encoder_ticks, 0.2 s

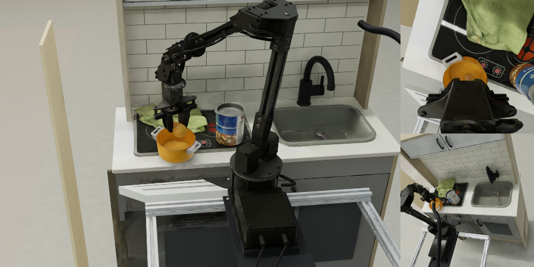R joints 41 -8 41 -2 54 19, 176 141 137, 5 -1 -100, 39 -92 3, 26. Camera -827 203 719, 85 -10 -52, -11 -99 0
2511,1959,2520,2027,2659,2259,26

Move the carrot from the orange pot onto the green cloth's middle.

2513,1949,2517,2030,2662,2254,0
